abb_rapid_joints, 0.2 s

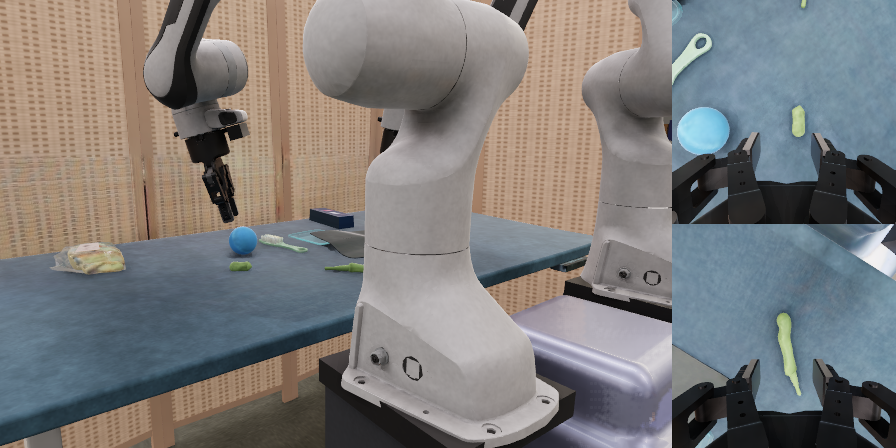R joints 62 -6 -26 -161 -15 166 155, 321 9 121, 15 9 -98, -51 86 0, 44. L joints 0 18 3 -124 -20 133 96, 533 239 117, -11 -24 -96, -84 54 -4, 44. Camera -368 614 280, 80 -56 -19, -57 -82 0
T_ROB_R: MoveAbsJ [62.2,-5.8,-25.9,-161.5,-14.9,165.8,154.6], vmax, fine, tool0;
T_ROB_R: g_MoveTo 44.1;
T_ROB_L: MoveAbsJ [0.0,17.8,3.1,-123.8,-20.1,132.5,96.3], vmax, fine, tool0;
T_ROB_L: g_MoveTo 44.0;

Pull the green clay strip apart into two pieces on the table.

T_ROB_R: MoveAbsJ [61.0,-10.1,-25.4,-162.4,-17.9,162.4,157.4], vmax, fine, tool0;
T_ROB_L: MoveAbsJ [-0.6,15.0,4.1,-124.5,-17.0,129.2,93.0], vmax, fine, tool0;
T_ROB_L: g_MoveTo 43.6;
